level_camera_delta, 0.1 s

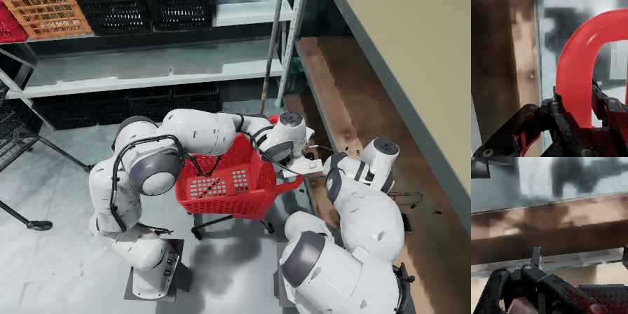R 437 926 397, 5 100 0, 3 0 100, 88. L 245 907 509, 25 97 3, -96 25 -9, 36. Camera 1621, -1 85 53, 100 1 0

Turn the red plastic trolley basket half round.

R500500500500500500501 L482497477500513499464
